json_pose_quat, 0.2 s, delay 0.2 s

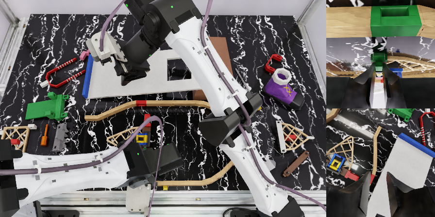R 344 89 199, -23 70 -68, 87 46 18, 26. L 185 34 25, 25 0 -97, 2 100 0, 10. Camera -10 -11 724, 45 -1 -89, 0 -100 1
{"right": {"position": [0.344, 0.089, 0.199], "rotation": [0.293, -0.443, -0.802, -0.274], "gripper": 0.026}, "left": {"position": [0.185, 0.034, 0.025], "rotation": [0.128, 0.010, 0.992, 0.001], "gripper": 0.010}}

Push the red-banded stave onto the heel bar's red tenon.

{"right": {"position": [0.346, 0.091, 0.155], "rotation": [0.310, -0.462, -0.797, -0.233]}, "left": {"rotation": [0.127, 0.011, 0.992, 0.001], "gripper": 0.000}}
